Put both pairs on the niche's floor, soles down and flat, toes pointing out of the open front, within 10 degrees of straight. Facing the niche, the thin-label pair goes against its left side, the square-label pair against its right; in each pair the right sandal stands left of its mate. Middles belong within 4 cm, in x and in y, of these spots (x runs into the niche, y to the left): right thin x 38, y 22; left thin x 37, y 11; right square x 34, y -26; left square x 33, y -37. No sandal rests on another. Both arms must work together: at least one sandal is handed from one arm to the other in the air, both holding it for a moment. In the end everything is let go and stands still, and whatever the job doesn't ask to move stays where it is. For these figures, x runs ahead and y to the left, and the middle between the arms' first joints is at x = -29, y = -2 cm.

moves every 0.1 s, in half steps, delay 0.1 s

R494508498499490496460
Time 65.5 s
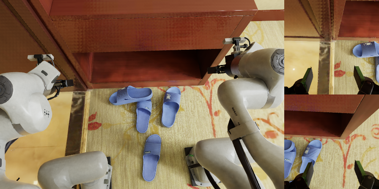C566 R586675358495588548599498513087e593632207 L410673337495587550599499511087e444632190

R488516498499480491460
R480528495497468484460
R474534495497458480471
R472538496497452478486
R469538498497450478500
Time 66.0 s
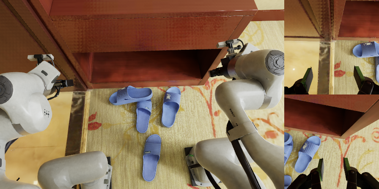C566 R584678357495589545596492527043e595632208 L410673337495587550599499511087e444632190

R469538498499448478500
R469538498499448478500
R469540498499448478500
R469540498497448478500
R468540500497446478500
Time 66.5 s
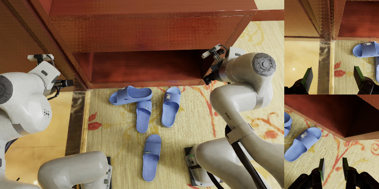C566 R579686355494591541581480555041e602631210 L410673337495587550599499511087e444632190

R468540500497446478500
R468540501499446478500
R468542501499448478500
R466542501497448478500
R465542498497448478500
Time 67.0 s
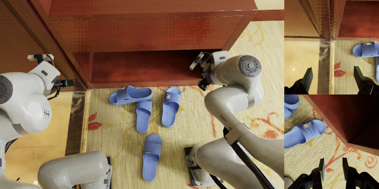C566 R573694354494593537556472578041e607629214 L410673337495587550599499511087e444632190

R464544500497448478500
R463544502497448478500
R463546502497448478500e535472552
R463546502497446478500e533470558
R461548503497446480500
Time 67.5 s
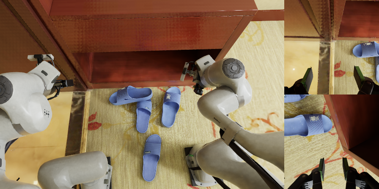C566 R567702354497594534524468592041e612625221 L410673337495587550599499511087e444632190

R459548503495446479500
R459550503495448477500
R459552503496448475500
R457554502498448476500
R457554502498448476500
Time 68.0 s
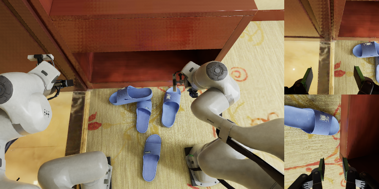C566 R560711353500595530490470595041e614619231 L410673337495587550599499511087e444632190

R456556499495448477500
R456556497496448475500
R455558497496448475500
R453560496498448476500e470464581
R451562495498448476500e463466582
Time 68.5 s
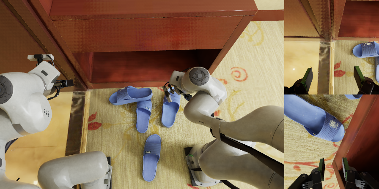C566 R553722352504596529457476587041e610612243 L410673337495587550599499511087e444632190

R448564492498446476500
R448564490498446476500
R449564488500446477500
R448564484502448477500
R447562481502448477500
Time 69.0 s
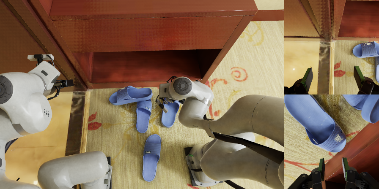C566 R544734349509595530429485569041e602607257 L410673337495587550599499511087e444632190

R447560475503448478500
R452554475503452478500
R460540480503462484500
R466530482505470487500
R471520486508476490500
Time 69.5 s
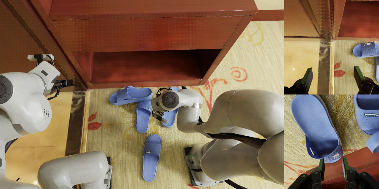C566 R537744344511594534410495544041e591604265 L410673337495587550599499511087e444632190

R473516486507478492500
R475512487506482494500
R479510488506484496500
R481508487505488498500
R481508487505488498500
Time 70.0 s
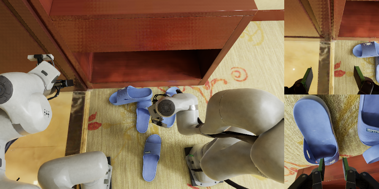C566 R534748341512592537405499531041e587604268 L410673337495587550599499511087e444632190

R484508486505488498500
R484508486505490498500
R487506489504494499500
R490504492
R491502495
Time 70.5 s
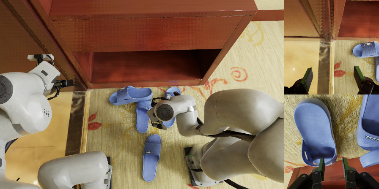C566 R532749339511591540403501525041e586604269 L410673337495587550599499511087e444632190

R492500497
R492500497
R492498497
R494500498
R496500499
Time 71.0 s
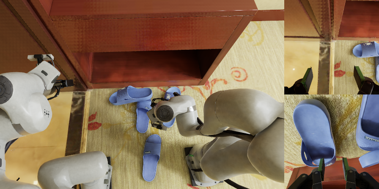C566 R532749339511591540403500525041e586604269 L410673337495587550599499511087e444632190

hold
hold
hold
R502524511
R503546520500498500500
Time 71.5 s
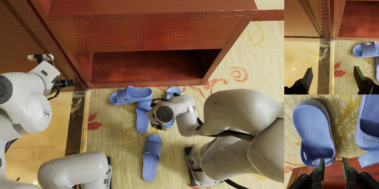C566 R531749339510591541403500525041e585604270 L410673337495587550599499511087e444632190

R505548521
R508556526
R505554529
R505548529
R502534524
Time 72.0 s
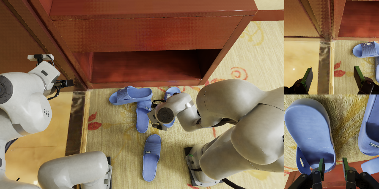C566 R532757341510590542403500523041e578605278 L410673337495587550599499511087e444632190

R503528520
R503522520
R506518519
R508518520
R509516518
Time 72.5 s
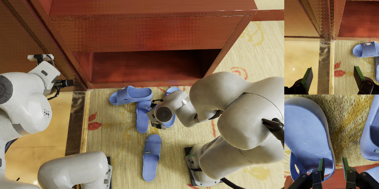C566 R532762343510590542403500523041e572607286 L410673337495587550599499511087e444632190

R509516518
R509516516
R509514516
R508510513
R509504512
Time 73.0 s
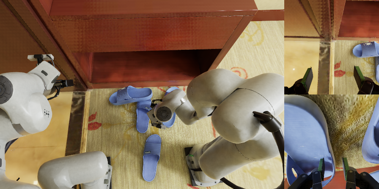C566 R532765345510590542403500523041e570608289 L410673337495587550599499511087e444632190

R509502512
R509498512
R507498509
R504498506
hold
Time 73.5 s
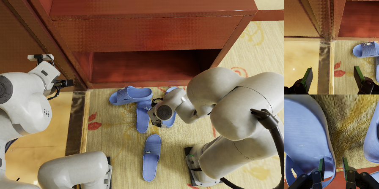C566 R533765346510591541403500525041e570608290 L410673337495587550599499511087e444632190

hold
hold
hold
R500500500501496498460
R500500500501496498460
R500500500501498498460
